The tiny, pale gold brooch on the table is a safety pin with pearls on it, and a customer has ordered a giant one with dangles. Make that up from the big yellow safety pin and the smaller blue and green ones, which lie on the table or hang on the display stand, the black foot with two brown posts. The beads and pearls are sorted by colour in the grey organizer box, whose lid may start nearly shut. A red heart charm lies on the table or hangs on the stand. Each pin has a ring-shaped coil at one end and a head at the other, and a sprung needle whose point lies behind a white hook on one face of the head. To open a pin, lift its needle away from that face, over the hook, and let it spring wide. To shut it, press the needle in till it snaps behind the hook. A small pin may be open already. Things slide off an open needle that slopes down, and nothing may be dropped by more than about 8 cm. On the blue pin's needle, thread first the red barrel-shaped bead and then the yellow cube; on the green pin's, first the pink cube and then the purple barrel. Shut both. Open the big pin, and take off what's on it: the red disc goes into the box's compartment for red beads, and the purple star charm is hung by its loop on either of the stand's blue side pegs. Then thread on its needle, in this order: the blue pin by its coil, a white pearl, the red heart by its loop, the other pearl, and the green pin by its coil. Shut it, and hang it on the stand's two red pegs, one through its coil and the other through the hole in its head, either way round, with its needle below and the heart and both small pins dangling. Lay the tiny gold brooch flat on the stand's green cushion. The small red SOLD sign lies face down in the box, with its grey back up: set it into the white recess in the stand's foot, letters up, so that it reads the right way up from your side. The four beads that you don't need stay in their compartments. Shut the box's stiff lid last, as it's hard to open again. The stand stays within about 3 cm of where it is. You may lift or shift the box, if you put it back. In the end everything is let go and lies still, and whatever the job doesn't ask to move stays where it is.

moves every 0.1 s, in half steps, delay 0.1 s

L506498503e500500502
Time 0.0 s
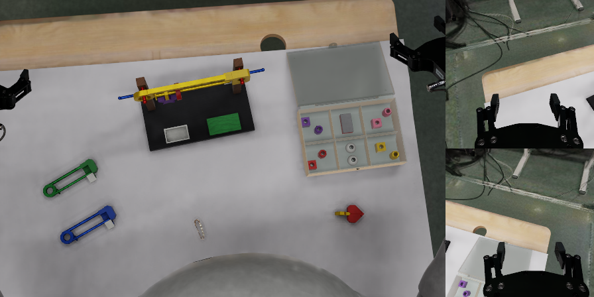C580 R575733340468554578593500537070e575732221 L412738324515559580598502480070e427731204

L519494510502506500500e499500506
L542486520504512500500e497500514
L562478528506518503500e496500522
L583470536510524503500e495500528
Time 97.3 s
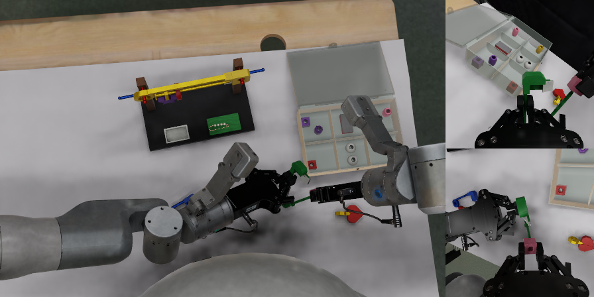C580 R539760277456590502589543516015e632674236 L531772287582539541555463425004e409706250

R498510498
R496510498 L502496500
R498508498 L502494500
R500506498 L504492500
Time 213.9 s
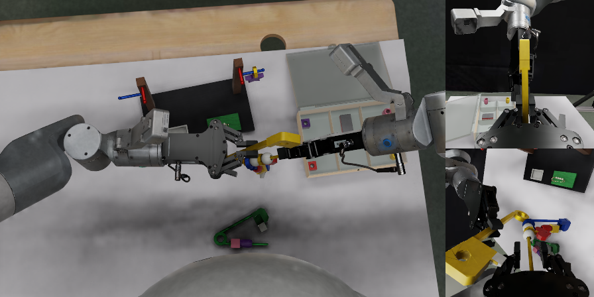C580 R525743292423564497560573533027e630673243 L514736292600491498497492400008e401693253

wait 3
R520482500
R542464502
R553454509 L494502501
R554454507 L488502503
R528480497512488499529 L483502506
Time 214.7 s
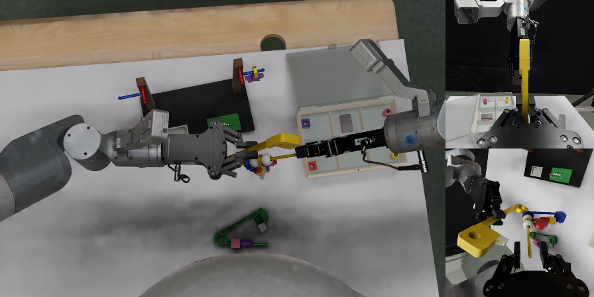C580 R532737292423564496559574532027e632670239 L513736292600491497496492400008e401693253

R501504488520474498529 L483500506500498498493
R484514478520470500520 L483500506
R482516478520470502505 L483502506502498500493
R484518476520470500500 L483502506
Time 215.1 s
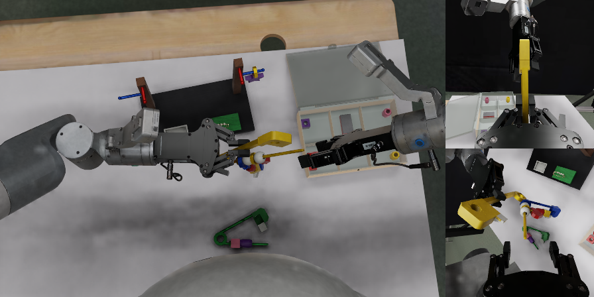C580 R533737289425565492553568552055e632669239 L510736293599490498497493400008e400693252

R484518476520470500500 L483502504500498500493
R484516474520470502500 L483500506500496498493
R484516474520470502500 L483500506
R484518476520470500500 L483502504
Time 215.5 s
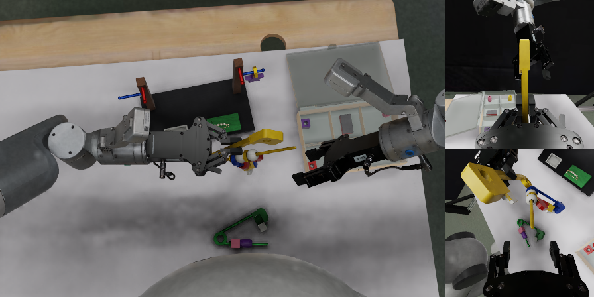C580 R531741285427567486539558571055e631671242 L507736293599489499498494400008e399693251

R482518476520468500500 L483502506
R482520476520468500500 L483502506500498500493
R482520476520470500500 L483502506
R480522476520470500500 L483502504502496498493
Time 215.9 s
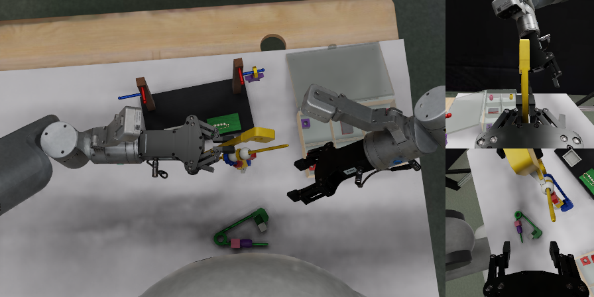C580 R528746280431570480522546586056e630673245 L504736294599489499498494400008e398692250

R478524476522468502500 L483502506
R477528474520468502500 L483504504
R475530471520470500500 L483502506
R473534471520470500500 L483502504
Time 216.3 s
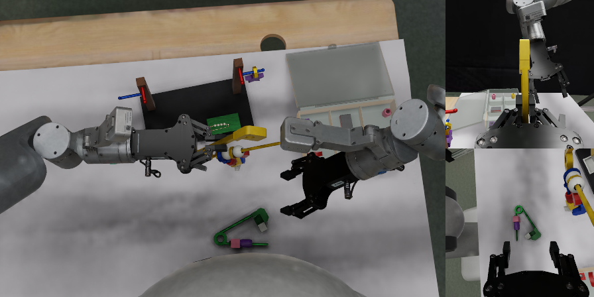C580 R525752276436573477502531595056e627676249 L501736295599489500499495400008e397692249

R471538471520468502500 L483502506
R467546471520468502500 L483502506500496498493
R465552468518470500500 L483502506
R463552468516472500500 L486504503
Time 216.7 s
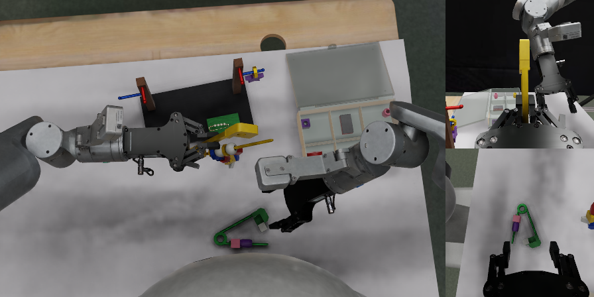C580 R519760270441577475480516597056e623680254 L498736295599488501500495400008e397692248

R467546473514476501500 L487502505
R472540479512480501500 L489502505
R485524488506490501500 L492502503
R487518491506492501500 L494502501
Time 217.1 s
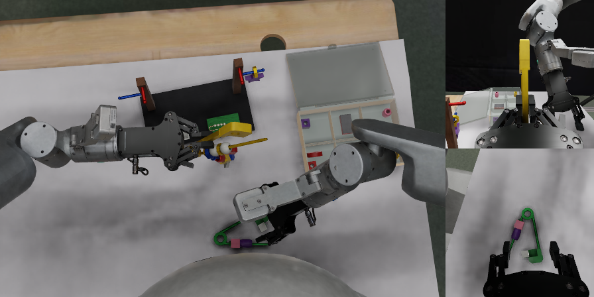C580 R513769266445579474465507594056e618685260 L496736296599488501501495400008e396692248

R487520491506490499500 L494500501
R485520486506490501500 L494500503
R489516491506492501500 L494502503
R493514493504494500500 L496502504502498500493
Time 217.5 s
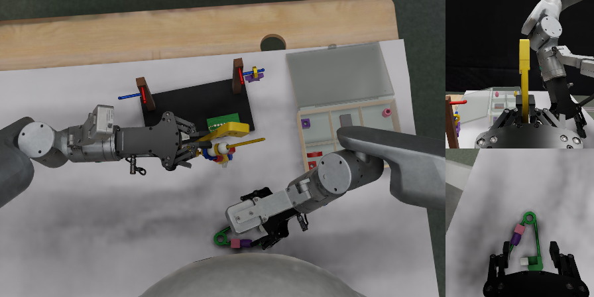C580 R511773264447581474460503591056e615687262 L496736296599488501501495400008e396692247

R492510495502494500500 L496502502
R492510495502496500500 L496502502
R492510495504496500500 L496502502
R492512495504494500500 L496500502
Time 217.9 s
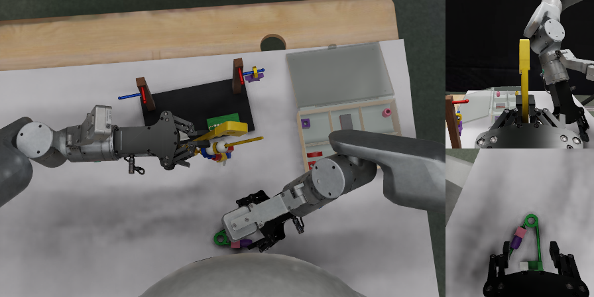C580 R509775263448581474456501590056e614688263 L495736296599488502501496400008e396692247

R494508495 L496500502
R498504498
hold
hold
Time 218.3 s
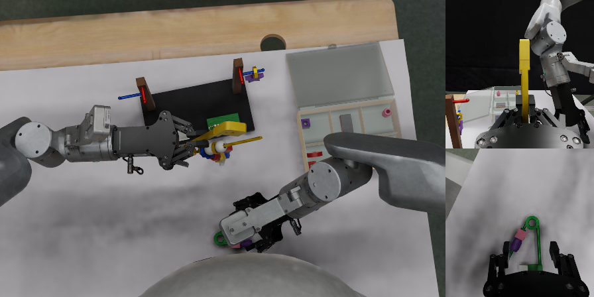C580 R509776263448581474454500589056e612689264 L495736296599488502501496400008e395692247

hold
R493516493498496496500
R485528486497492492500
R487522487497494494500
R489518491
R491520493
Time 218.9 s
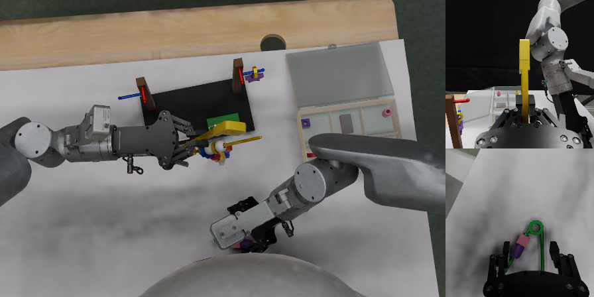C580 R506780261452583471451503587056e608691266 L494736296599488502502496400008e395692247

R489520493
R494512495
R494510495
R494510497
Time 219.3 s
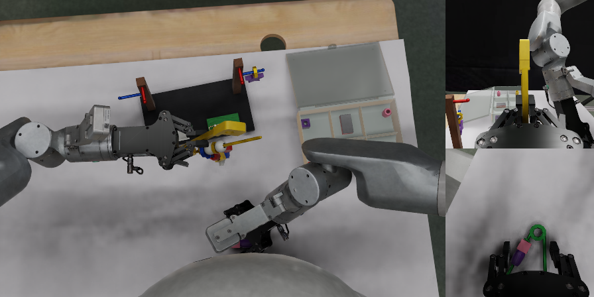C580 R505783260452583471451503587056e606693267 L494736296599488502502496400008e395692247

R492510495
R492510495
R492512495
R494510497
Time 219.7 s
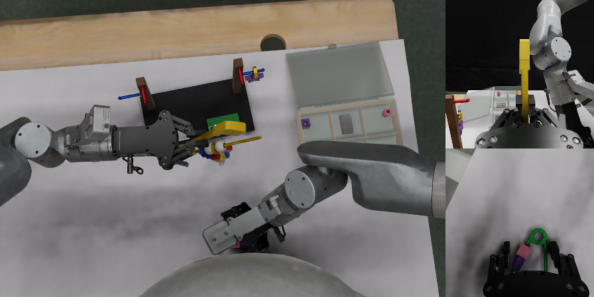C580 R504785259452583471451503587056e605695267 L494736296599488502502496400008e395692247

R496504498
hold
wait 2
R500502504500500500491
R497500508500500500491
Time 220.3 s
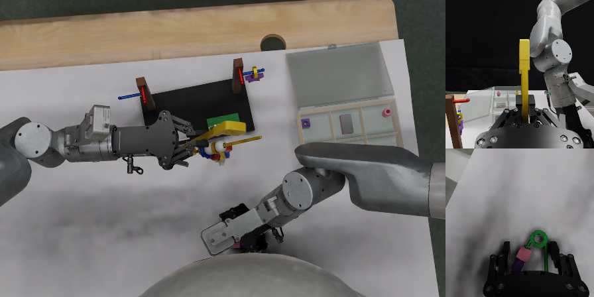C580 R503786259452583471451503587054e604695267 L494736296599488502502496400008e395692247

R497500510500500500483
R497502510500500500488
R497502510500500500483
R497502512500500498487
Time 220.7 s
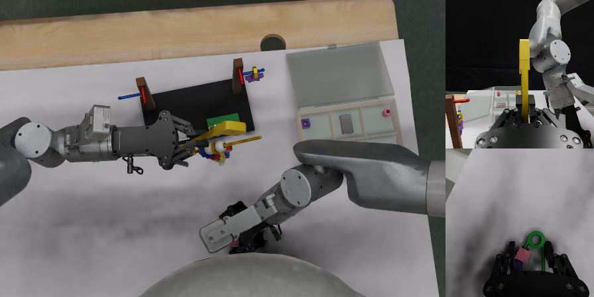C580 R502786260452582470451503587040e603696268 L494736296599488502502496400008e395692247

R499502510500500498462
R501502508500502498467
R502500504500502500472
R502500504500500500474
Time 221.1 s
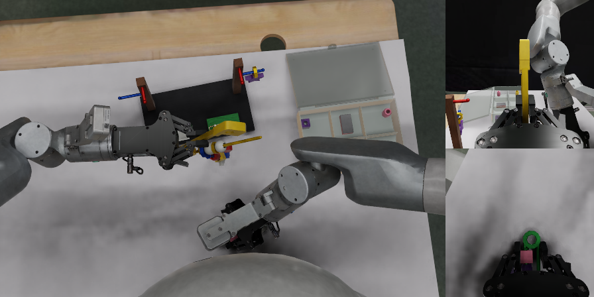C580 R501786261452583470451503587027e602696268 L494736296599488502502496400008e395692247

R502500504500500500474
R502500504500500500474
hold
hold
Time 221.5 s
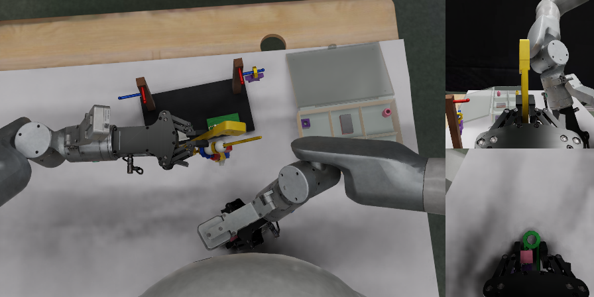C580 R501786261452582470451503587027e603695268 L494736296599488502502496400008e395692247

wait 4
R506470501500502502490 L506502501
R512442499500504504490 L512500499
R508440501 L512500497
R528458497494506516490 L515500495
R551464493491510527490 L516502498
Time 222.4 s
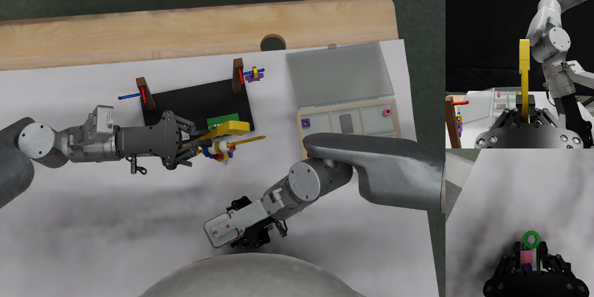C580 R504777261449580470453502588027e608691266 L496736296599487503502496400008e396692247

R549484497492510517490 L513502495
R542476502492512519490 L513502495
R543460508491514529490 L517502496
R554456521491518529490 L519502496
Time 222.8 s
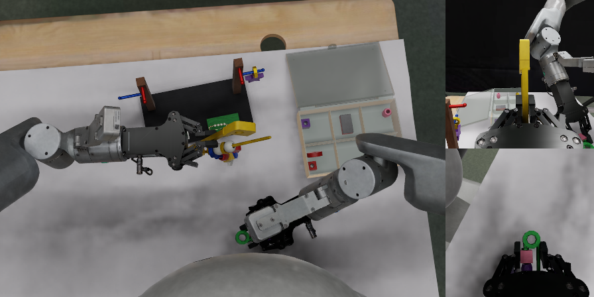C580 R513771261433568470459500591027e619686256 L499736296599487503502496400008e397692248

R547452529491518529490 L519502496
R532466521494512520490 L513502495
R528466523494510516490 L513502495
R525448529494512523490 L514502497
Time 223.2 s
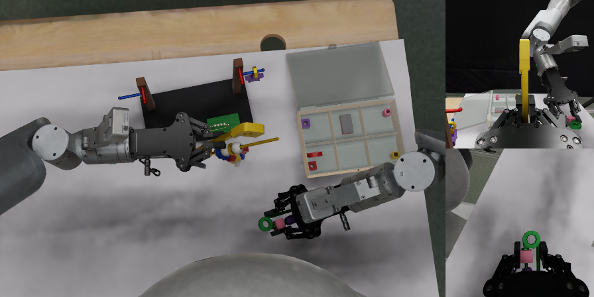C580 R521763265419553474468498595027e627680247 L501736296599487503502496400008e397693249

R527458531496512520490 L515502495
R525460529496512520490 L513502495
R525448531494512523490 L513502495
R525454529494512520490 L513502495
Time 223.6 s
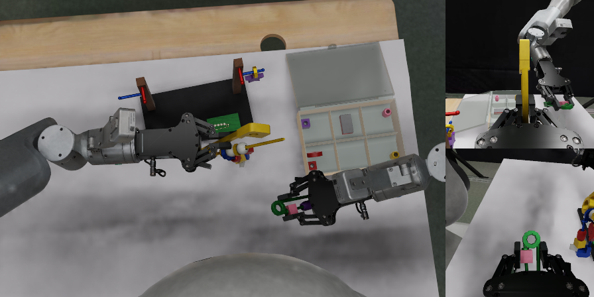C580 R525753272410538479477498597027e629677243 L504736295599487503502496400008e398693249

R525454531496512520490 L515502495
R525446533494512523490 L515502495
R525456531494512520490 L513500495
R521462536496510516490 L512502497
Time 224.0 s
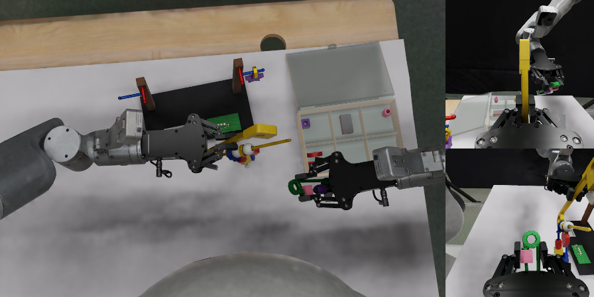C580 R530742278404523486486499599027e631675241 L506736295599487503502496400008e399694250

R516464540496508516490 L514502497
R512468539499508514490 L513502495
R505478527499506510490 L509502495
R500488524 L504502496
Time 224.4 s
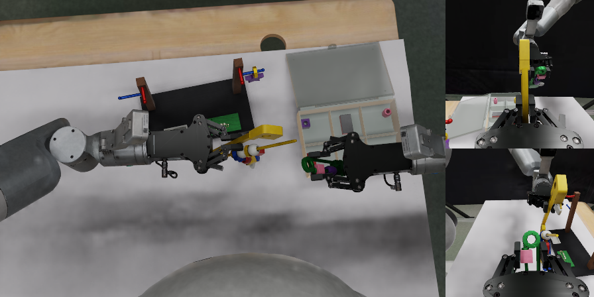C580 R534736286401513492492501600027e631675241 L508736295599487503502496400008e400694251

R496494524
R496496524
R496496520
R496496518
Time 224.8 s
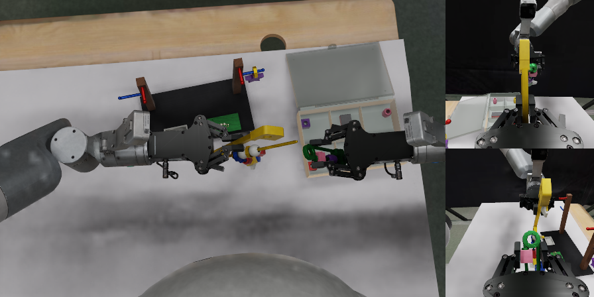C580 R534735290401512493493501600027e630676243 L508736295599488502502496400008e400694251

R494496516
R495496514
R495496512
R497496512
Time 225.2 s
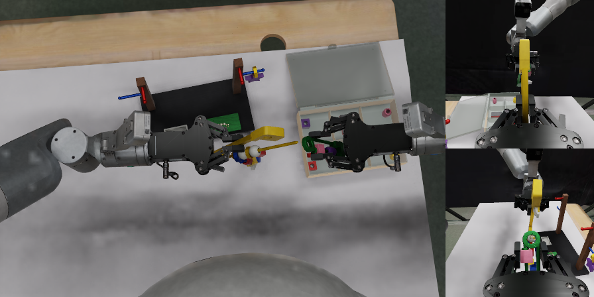C580 R534735293401512493493501600027e629677244 L508736294599488502502496400008e400694251

R497496508
R498496504
R496496502
R496496502
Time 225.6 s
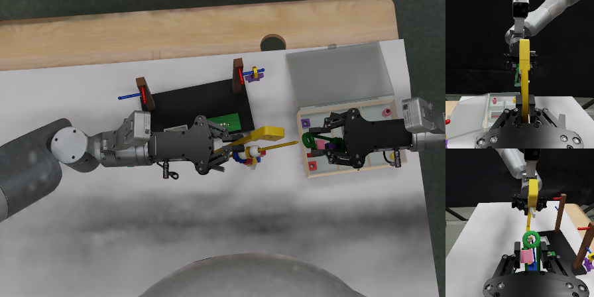C580 R534735294401512493493501600027e629677245 L508736294599488502502496400008e400694251

R496496500
R498496500
R498496500
R496496500
R496496500
R498496500
R498496500
R498496500
R496496500
R496496500
R498496500
hold
R490504501506506501490
R484512500514514499490
R481516492508508501490
R483518490
R480518494
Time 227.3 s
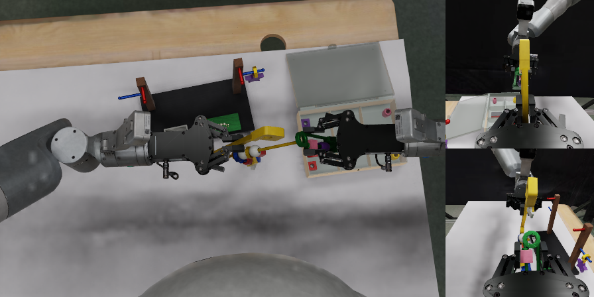C580 R531737295401512499499495600027e629678244 L508736294599488502502496400008e400694251

R480518494
R472522495
R466530495
R465530492
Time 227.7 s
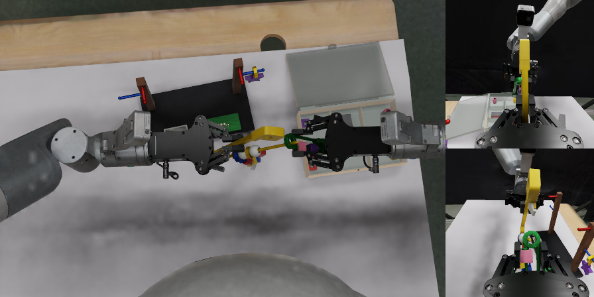C580 R527741295401512499499495600027e627681247 L508736294599488502502496400008e400694251

R471526493
R477520494
R484512494
R486510495
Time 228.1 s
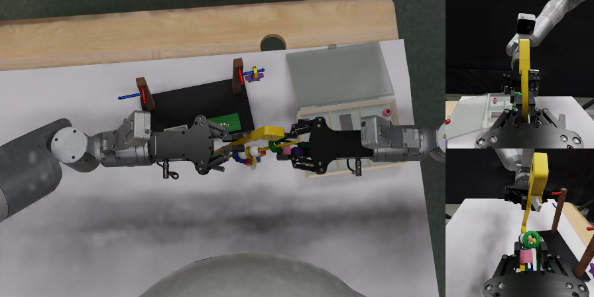C580 R522746294401512499498495600027e624684250 L508736294599488502502496400008e400694251

R488512497
R488512495
R488510495
R488510495
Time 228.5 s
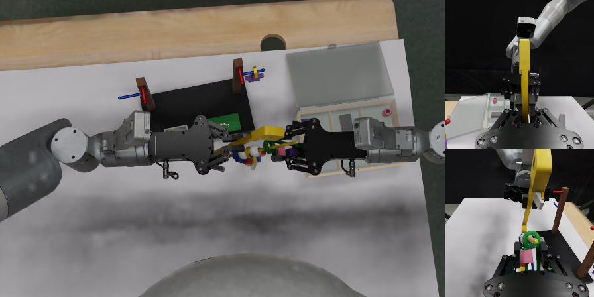C580 R520748294401512499498495600026e623686251 L508736294599488502502496400008e400694251

R488510497
R488508497
R492504495
R496502496
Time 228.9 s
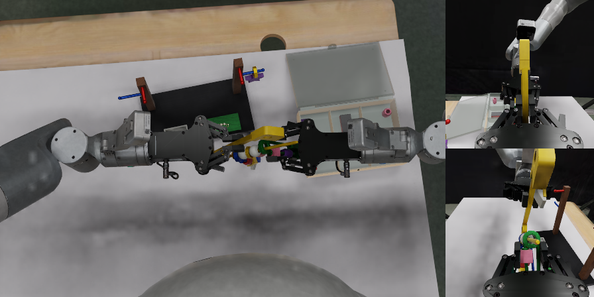C580 R518749294401512499498495600026e622687251 L508736294599488502502496400008e400694251

R498502496
R498502496
R498502496
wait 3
R498500500500500500514
R498500500500500500509
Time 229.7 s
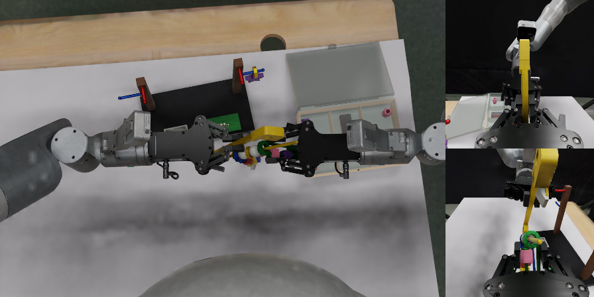C580 R518749294401512499498495600027e622687251 L508736294599488502502496400008e400694251

R500500498500500500507
hold
hold
hold
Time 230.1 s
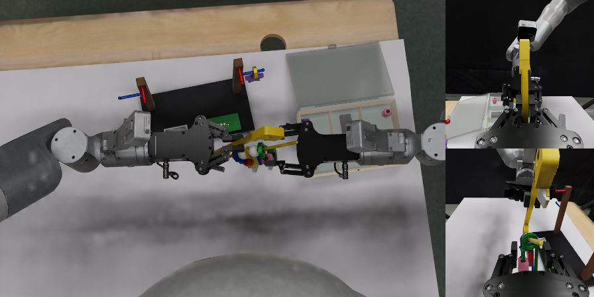C580 R517749294401512499498495600035e622687251 L508736294599488502502496400008e400694251

R530496501
R560492502
R558496506
R527476511495502506479 L498482502501500494493
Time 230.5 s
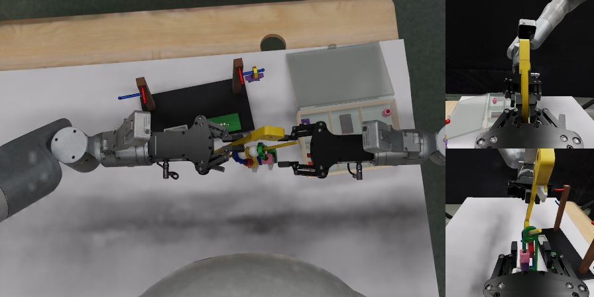C580 R524748293401512499498495600035e624685250 L508736294599488502502496400008e400694251

R503454514492500515480 L498464502501500488493
R497454514496498516486 L498466504501500488493
R493464507499498510500 L498480504501500492493
R492472503499498508500 L498486504
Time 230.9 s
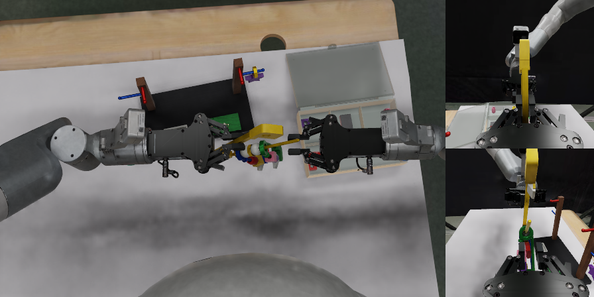C580 R526741295400503498498499600015e624685249 L508731294598482501500496400008e400694251

R494476501501498506500 L498488504500498496493
R496480502501498506500 L498488504
R496480502 L498490504500498496493
R496484502500498504500 L498492504
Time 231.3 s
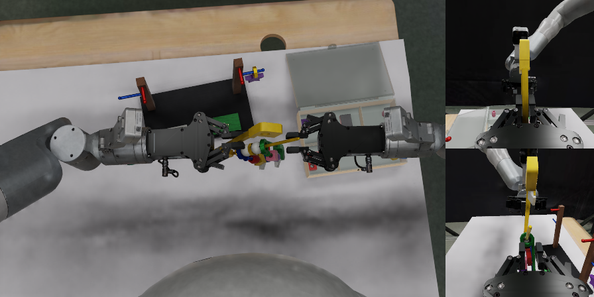C580 R525737294400499497497500600015e624684249 L508729294598479501501496400008e399694250

R498484502 L498492504
R498484504500498504500 L498492504500500496493
R498486504 L498492504
R498492504 L500498504
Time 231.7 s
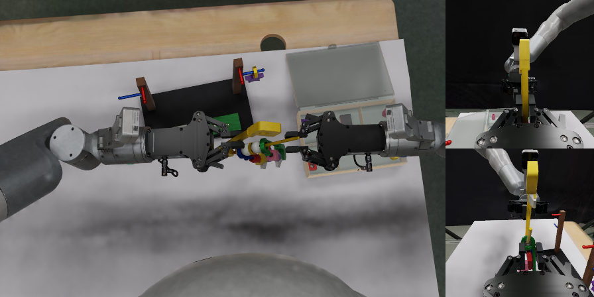C580 R524735294400497495495500600015e624684249 L508728294597478501500497400008e399694250

R498494504
R500496504
R500496504 L498498504
R500496504 L498498504
R500496504
R500496504
R500496504
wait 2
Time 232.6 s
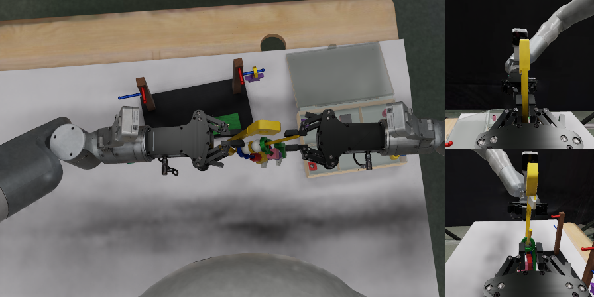C580 R524734295400496495495500600015e624684250 L508728295597477501500497400008e400694250

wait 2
R480500498
R460498496498502498500
R465496492
R480498494
R492502497500500500486
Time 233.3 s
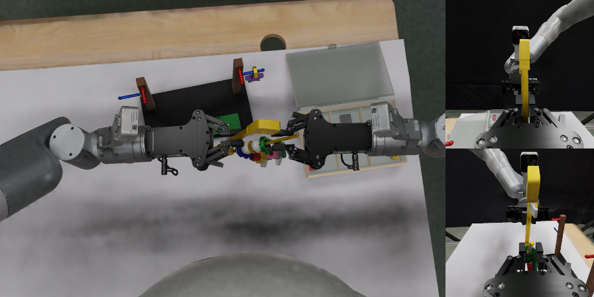C580 R519733294400497496496500600015e624685250 L508728295597477501501497400008e400694250

R496502498500500500486
R498502498500500500493
hold
hold
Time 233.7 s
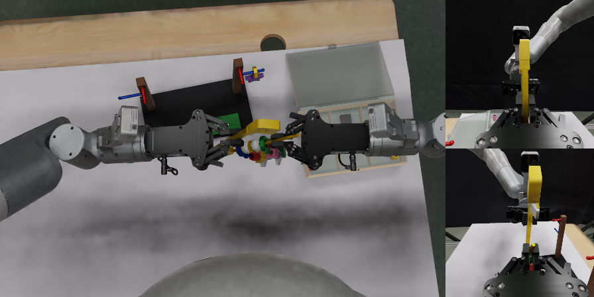C580 R518734294400497496496500600004e624684251 L508728295597477502501497400008e400694250

hold
R490494499499500486497
R480488498501500470497
R478482498502498464497 L504496498
R478482498501498466497 L504496498
R480486494509502473497 L504496498
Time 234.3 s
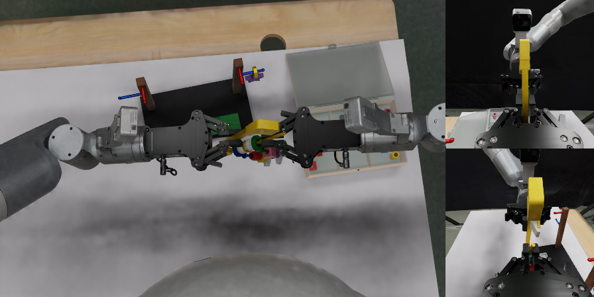C580 R514732294402517496496502600004e626679249 L507728295597478502501497400008e399694250

R483490490514504477497 L502496500
R485492492508502479497 L502496498
R484492496502500478497 L502496498
R491494505493496487497 L502496500
